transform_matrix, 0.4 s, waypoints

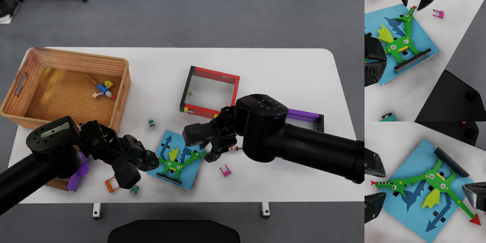R 387 -89 44, -8 25 -97, 94 33 0, 27. L 342 67 45, -4 -52 -85, -59 70 -40, 0. Camera 146 -6 872, 39 -1 -92, 2 -100 2
right matrix: -0.319 0.944 -0.085 0.387 0.911 0.330 0.245 -0.089 0.259 0.001 -0.966 0.044; gripper: 0.027
left matrix: -0.808 -0.587 -0.038 0.342 -0.486 0.703 -0.520 0.067 0.332 -0.402 -0.853 0.045; gripper: 0.000

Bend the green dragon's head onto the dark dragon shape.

right matrix: -0.318 0.944 -0.089 0.385 0.912 0.330 0.243 -0.088 0.259 -0.004 -0.966 0.033; gripper: 0.000
left matrix: -0.807 -0.590 -0.028 0.340 -0.493 0.699 -0.519 0.067 0.326 -0.405 -0.855 0.035
